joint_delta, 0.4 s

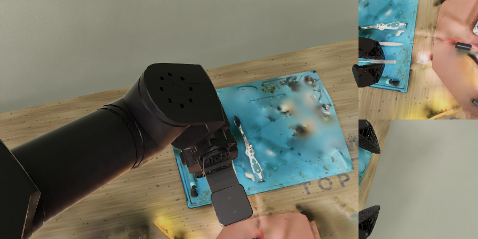R joints -4 -7 -30 -148 10 69 56, 483 -343 260, 94 24 -24, 25 -97 1, 92. L joints -96 6 -115 -71 -12 -22 -51, 487 -97 36, 15 -18 -97, 9 98 -17, 6. Camera 162 94 761, 52 -20 -83, -37 -93 0

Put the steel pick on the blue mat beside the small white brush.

L523493511525460467515494
